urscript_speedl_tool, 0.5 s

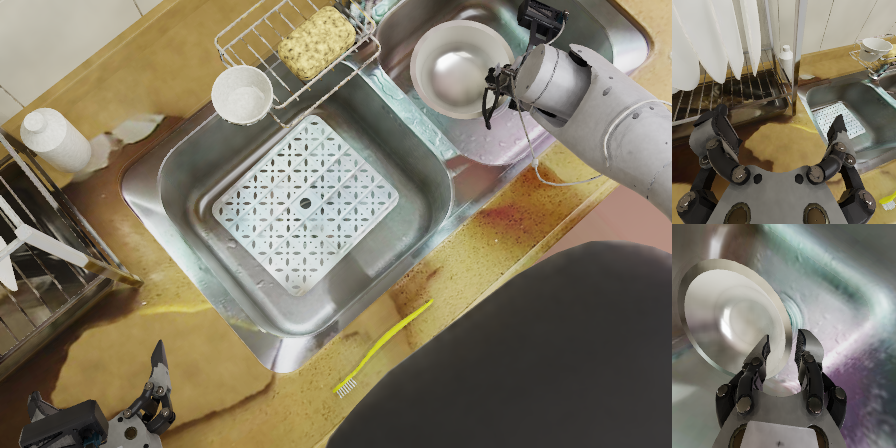R 273 1128 471, -8 92 38, 93 21 -30, 36. L -249 794 18, -38 27 88, 92 1 40, 121. Camera 1175, 0 98 21, 100 0 0

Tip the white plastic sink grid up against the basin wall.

speedl(in_tool([0.039, -0.044, -0.206, 0.24, -0.02, -0.33]), a=5) # right
rq_move(178) # right
speedl(in_tool([0.000, 0.000, 0.000, 0.00, 0.00, 0.00]), a=5) # left
rq_move(0) # left
